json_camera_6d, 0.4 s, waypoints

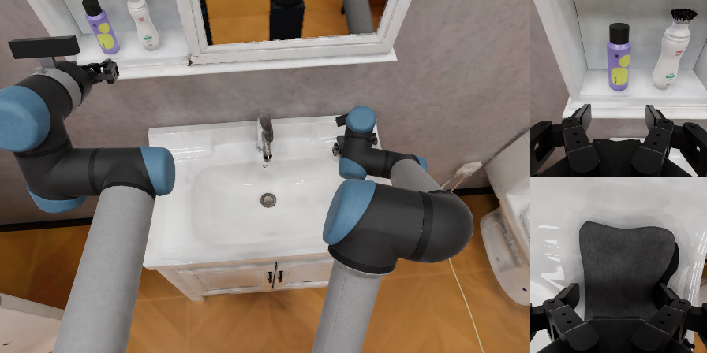R 307 -89 1209, 17 23 96, 96 -26 -11, 85. L -348 -220 693, -7 -52 85, 100 -8 4, 62. Camera 1005, 0 -47 -88
{"right": {"position": [0.307, -0.089, 1.209], "rotation": [-0.227, -0.938, 0.262, 0.959, -0.262, -0.107], "gripper": 0.085}, "left": {"position": [-0.348, -0.220, 0.693], "rotation": [-0.044, -0.848, -0.528, 0.996, -0.076, 0.038], "gripper": 0.062}}

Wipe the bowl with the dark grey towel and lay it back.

{"right": {"position": [0.308, -0.089, 1.214], "rotation": [-0.228, -0.938, 0.263, 0.959, -0.263, -0.109], "gripper": 0.081}, "left": {"position": [-0.348, -0.220, 0.693], "rotation": [-0.044, -0.849, -0.527, 0.996, -0.076, 0.038], "gripper": 0.062}}
